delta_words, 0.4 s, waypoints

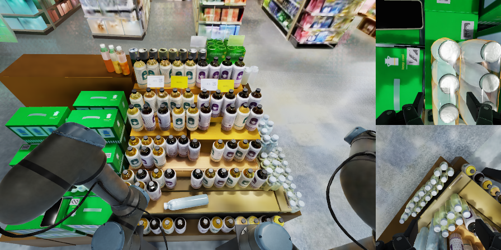R 827 782 377, -7 99 15, -76 4 -65, 87. L -611 949 371, 0 99 11, -8 -11 99, 71. Camera 1259, 1 77 64, 100 -2 0

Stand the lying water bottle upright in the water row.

R right 0 tipaway 0 open 1 L left 35 up 56 near 41 tipaway 0 open 16
